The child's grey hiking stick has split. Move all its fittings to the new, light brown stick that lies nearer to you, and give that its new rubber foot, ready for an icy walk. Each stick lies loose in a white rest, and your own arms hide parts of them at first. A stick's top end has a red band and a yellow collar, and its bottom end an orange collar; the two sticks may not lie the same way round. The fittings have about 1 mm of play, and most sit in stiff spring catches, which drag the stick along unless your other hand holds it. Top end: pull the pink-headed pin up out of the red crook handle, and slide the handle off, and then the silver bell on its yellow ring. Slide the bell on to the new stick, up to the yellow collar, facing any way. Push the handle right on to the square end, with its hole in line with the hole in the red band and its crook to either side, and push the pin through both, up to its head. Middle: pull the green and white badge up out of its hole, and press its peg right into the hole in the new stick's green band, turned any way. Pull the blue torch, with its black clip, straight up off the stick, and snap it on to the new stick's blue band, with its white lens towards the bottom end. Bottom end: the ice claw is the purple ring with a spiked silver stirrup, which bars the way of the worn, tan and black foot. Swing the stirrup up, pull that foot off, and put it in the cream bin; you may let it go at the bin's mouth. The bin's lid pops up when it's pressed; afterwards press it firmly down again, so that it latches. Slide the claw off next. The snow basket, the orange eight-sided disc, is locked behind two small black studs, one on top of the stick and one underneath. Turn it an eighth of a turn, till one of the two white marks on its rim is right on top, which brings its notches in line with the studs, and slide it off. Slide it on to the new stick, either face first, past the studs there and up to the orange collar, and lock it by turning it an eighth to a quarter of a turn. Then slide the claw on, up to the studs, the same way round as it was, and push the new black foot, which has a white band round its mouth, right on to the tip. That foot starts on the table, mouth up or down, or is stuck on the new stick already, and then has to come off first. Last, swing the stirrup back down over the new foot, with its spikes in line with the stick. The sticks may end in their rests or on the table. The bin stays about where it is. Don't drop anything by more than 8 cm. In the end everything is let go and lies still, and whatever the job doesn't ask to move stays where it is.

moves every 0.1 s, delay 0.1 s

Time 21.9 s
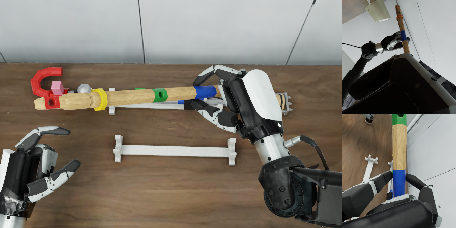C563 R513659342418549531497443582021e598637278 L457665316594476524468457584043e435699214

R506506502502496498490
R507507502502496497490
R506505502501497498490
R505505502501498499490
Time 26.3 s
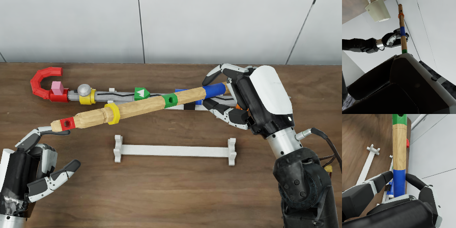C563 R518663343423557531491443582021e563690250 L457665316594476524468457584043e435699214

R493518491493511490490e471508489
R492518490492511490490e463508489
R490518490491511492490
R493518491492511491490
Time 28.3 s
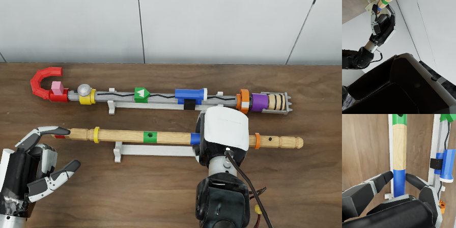C563 R515696334482597517504484599021e526690240 L457665316594476524468457584044e435699214

R498500500
hold
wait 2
R498504500
R498508500499500500490
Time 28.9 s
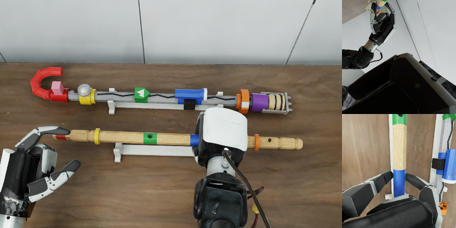C563 R515697335482597517505483599021e526690240 L457665316594476524468457584044e435699214

R497512499
R497514499
R498509499
R498509498
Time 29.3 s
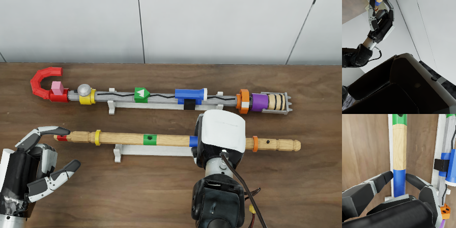C563 R515701334482597516504485599021e526690239 L457665316594476524468457584044e435699214

R498508499
R498508500
R499508500
R499509499
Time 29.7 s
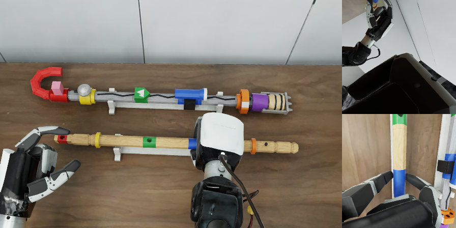C563 R514703335482597516504485599021e526691238 L457665316594476524468457584044e435699214

R500508499
R500506499
R499505500
R499503500
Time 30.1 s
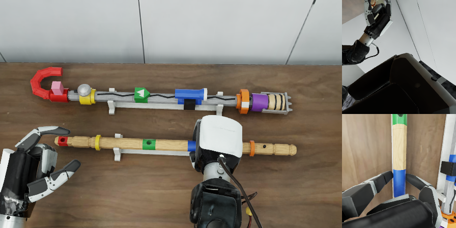C563 R514705334482597516504485599021e526691237 L457665316594476524468457584044e435699214

R499502500
R500502500
hold
R500501499499500501527 L505504506498500505496
R500501499499500501527 L510508513496499510500
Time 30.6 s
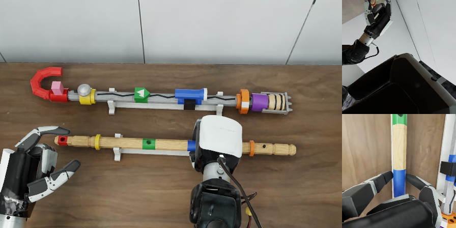C563 R514705335482597516504484599022e526691237 L457666316595479525468457584044e434699215

R500501500499499500520 L516510519495499515500
R500502500500499500506 L520507522495500517500
R501495499 L521506523495501517500
R501488498 L522507524495500518500
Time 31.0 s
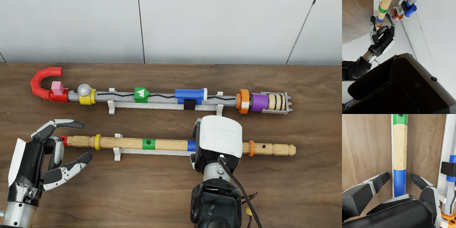C563 R514705334481597516504485599037e526691238 L463672324596503528476459588044e434698222

R502475502499500499496 L521507524495500517500
R501465508 L522505522495501516500
R499469509 L516499515497500507500e551501524
R498474518501499499500 L514498515497499505500
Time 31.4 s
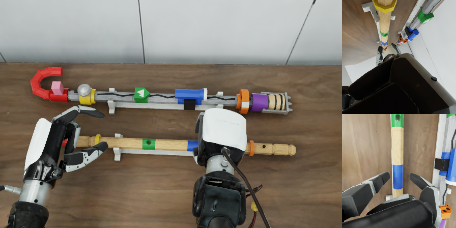C563 R515695336482597515505485599037e525688243 L470676331593527527486460591044e441698231

R498478525498500497500e492481531 L512503518497499510500
R498479527498500497500e491479532 L514503517496500510500
R495483532499499498500 L517503517496500510500e526493522
R494492536498499498500 L518504518496500510500
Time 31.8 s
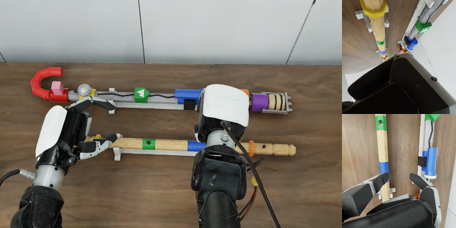C563 R515689345484598513505488599037e524682253 L473680337586544527490463592044e451696238

R496496536498499498500 L517503517497500509500
R498499537499500497500 L518504518496500512500e520490522
R498502538499501497500e498474528 L521507520495500514500e523488523
R497503527e496479520 L520501515497502508500
